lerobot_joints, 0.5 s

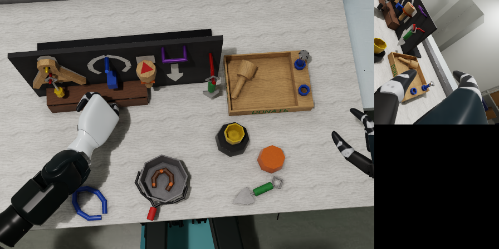R joints -6 -51 -4 -22 -15 4 -5, 443 -318 259, 76 63 -14, 48 -40 78, 58, tips -5 53 202, 1 123 199, -12 80 139, -35 88 135, -57 99 133. L joints -50 49 -51 -4 76 -12 -21, 551 217 91, 48 23 -84, 69 -69 20, 34, tips -16 79 183, -7 166 173, 5 111 123, 28 117 119, 51 127 115. Camera 150 28 1231, 30 -2 -95, -6 -100 0
{"right_j1.pos": -6.3, "right_j2.pos": -51.4, "right_j3.pos": -4.2, "right_j4.pos": -22.1, "right_j5.pos": -15.0, "right_j6.pos": 4.3, "right_j7.pos": -4.9, "right_grip.pos": 61, "right_thumb_x.pos": -4.6, "right_thumb_y.pos": 53.3, "right_thumb_z.pos": 201.8, "right_index_x.pos": 1.4, "right_index_y.pos": 123.2, "right_index_z.pos": 199.4, "right_middle_x.pos": -12.0, "right_middle_y.pos": 80.3, "right_middle_z.pos": 138.7, "right_ring_x.pos": -34.9, "right_ring_y.pos": 88.4, "right_ring_z.pos": 134.7, "right_little_x.pos": -57.2, "right_little_y.pos": 99.3, "right_little_z.pos": 133.5, "left_j1.pos": -49.8, "left_j2.pos": 48.6, "left_j3.pos": -51.4, "left_j4.pos": -4.2, "left_j5.pos": 75.8, "left_j6.pos": -12.0, "left_j7.pos": -20.5, "left_grip.pos": 36, "left_thumb_x.pos": -16.2, "left_thumb_y.pos": 78.7, "left_thumb_z.pos": 182.8, "left_index_x.pos": -7.1, "left_index_y.pos": 166.1, "left_index_z.pos": 173.0, "left_middle_x.pos": 4.9, "left_middle_y.pos": 110.9, "left_middle_z.pos": 123.2, "left_ring_x.pos": 28.0, "left_ring_y.pos": 116.9, "left_ring_z.pos": 118.5, "left_little_x.pos": 51.2, "left_little_y.pos": 127.1, "left_little_z.pos": 114.9}

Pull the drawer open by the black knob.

{"right_j1.pos": -6.3, "right_j2.pos": -51.4, "right_j3.pos": -4.2, "right_j4.pos": -22.1, "right_j5.pos": -15.0, "right_j6.pos": 4.3, "right_j7.pos": -4.9, "right_grip.pos": 65, "right_thumb_x.pos": -4.7, "right_thumb_y.pos": 54.1, "right_thumb_z.pos": 201.8, "right_index_x.pos": 1.4, "right_index_y.pos": 123.1, "right_index_z.pos": 199.4, "right_middle_x.pos": -12.0, "right_middle_y.pos": 80.3, "right_middle_z.pos": 138.7, "right_ring_x.pos": -34.9, "right_ring_y.pos": 88.4, "right_ring_z.pos": 134.6, "right_little_x.pos": -57.2, "right_little_y.pos": 99.3, "right_little_z.pos": 133.5, "left_j1.pos": -50.9, "left_j2.pos": 48.7, "left_j3.pos": -53.8, "left_j4.pos": -3.6, "left_j5.pos": 74.7, "left_j6.pos": -10.0, "left_j7.pos": -21.0, "left_grip.pos": 42, "left_thumb_x.pos": -16.1, "left_thumb_y.pos": 79.6, "left_thumb_z.pos": 183.1, "left_index_x.pos": -7.1, "left_index_y.pos": 165.5, "left_index_z.pos": 172.9, "left_middle_x.pos": 4.9, "left_middle_y.pos": 110.9, "left_middle_z.pos": 123.2, "left_ring_x.pos": 28.0, "left_ring_y.pos": 116.9, "left_ring_z.pos": 118.5, "left_little_x.pos": 51.2, "left_little_y.pos": 127.1, "left_little_z.pos": 114.9}
